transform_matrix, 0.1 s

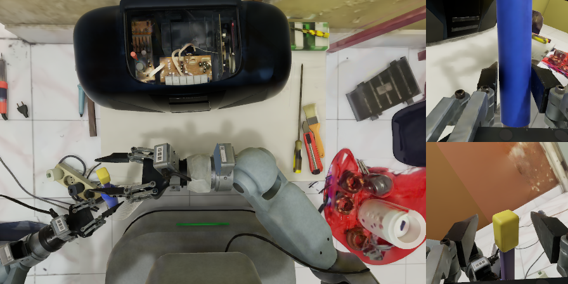R 230 191 461, 0 99 10, 88 5 -48, 56. L 136 226 274, 51 -85 -12, -81 -52 27, 29. Camera 297 4 874, -2 -5 -100, 0 -100 5
right matrix: 0.484 0.875 0.002 0.230 -0.090 0.048 0.995 0.191 0.870 -0.482 0.102 0.461; gripper: 0.056
left matrix: 0.289 -0.811 0.509 0.136 0.039 -0.521 -0.853 0.226 0.957 0.266 -0.118 0.274; gripper: 0.029

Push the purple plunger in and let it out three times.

right matrix: 0.485 0.875 0.002 0.230 -0.091 0.048 0.995 0.191 0.870 -0.483 0.103 0.461
left matrix: 0.289 -0.809 0.512 0.135 0.041 -0.523 -0.851 0.227 0.956 0.267 -0.118 0.274; gripper: 0.000
